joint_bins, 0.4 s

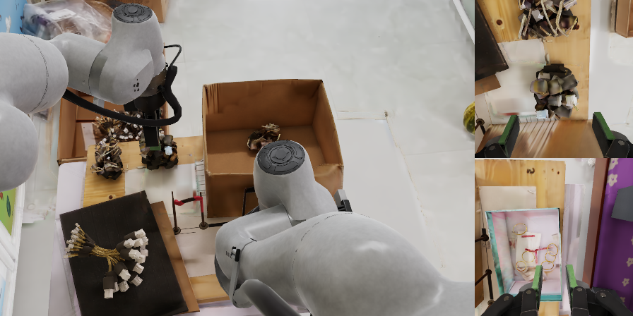R joints -8 -26 40 -168 16 145 96, 301 -158 128, 4 -12 -99, -98 -19 -2, 28. L joints 14 29 -29 -109 19 133 -117, 610 124 117, 0 0 -100, 100 5 0, 85. Camera -183 -49 1120, 58 -1 -81, -1 -100 0

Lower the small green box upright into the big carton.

125 137 133 125 125 138 133 84 128 128 128 128 128 128 128 255
